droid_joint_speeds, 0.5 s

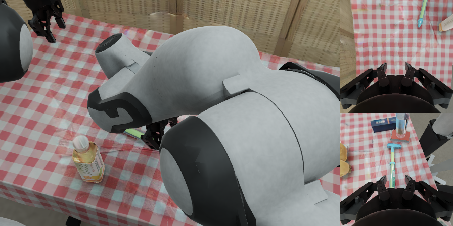R joints 28 15 11 -124 -21 116 112, 396 3 119, -9 -44 -90, -97 24 -1, 58. L joints -1 27 22 -95 -21 115 76, 631 417 203, -1 -17 -98, -100 4 0, 58. Camera -54 -105 927, 55 13 -83, 24 -97 0

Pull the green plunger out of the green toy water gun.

[-0.04, 0.11, 0.04, 0.10, 0.14, 0.32, -0.05, 0.32, 0.00, 0.00, 0.00, 0.00, 0.00, 0.00, 0.00, 0.31]
